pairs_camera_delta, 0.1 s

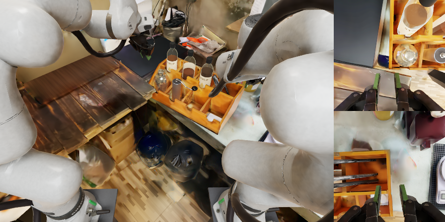R 333 -124 838, 23 38 90, 80 46 -40, 32. L -104 -277 949, 19 41 89, 82 43 -37, 24. Camera 683, 0 -66 -75

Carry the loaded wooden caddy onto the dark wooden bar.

R: position x=+4 y=+4 z=+18 rotation rx=+0.3 ry=+0.9 rz=+0.0 grip=+1 | L: position x=+22 y=-5 z=+32 rotation rx=-0.4 ry=+1.7 rz=+1.9 grip=+1
